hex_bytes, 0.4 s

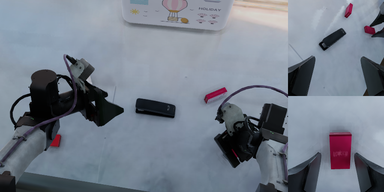R 261 1012 292, -31 87 38, 77 -1 64, 63. L -89 886 385, 84 30 45, 54 -46 -71, 87. Camera 1033, 0 91 41, 100 0 0

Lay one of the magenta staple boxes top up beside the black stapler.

8058067FE800800800480800800800800800800000
